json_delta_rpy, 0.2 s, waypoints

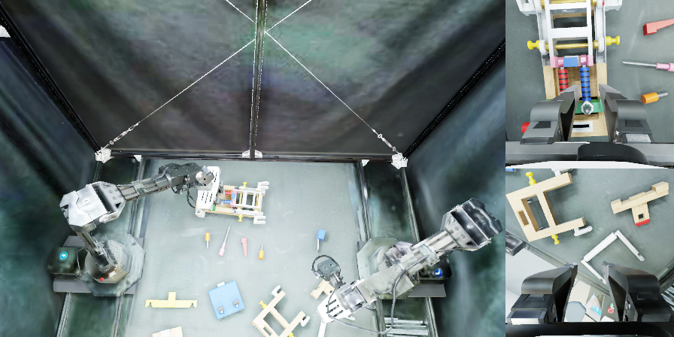R -149 -223 183, -11 17 -98, 46 -87 -20, 28. L 217 108 95, -4 -28 -96, -99 15 -1, 23. Camera -215 28 1236, 44 -2 -90, 1 -100 3

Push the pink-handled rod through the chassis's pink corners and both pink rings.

{"right": {"position": {"x": -0.1, "y": 0.1, "z": 0.3}, "rotation": {"roll": 0.0, "pitch": 0.1, "yaw": 0.0}, "grip": 0.47}, "left": {"position": {"x": -18.3, "y": -4.6, "z": 4.9}, "rotation": {"roll": 1.6, "pitch": -1.9, "yaw": -10.5}, "grip": 0.39}}
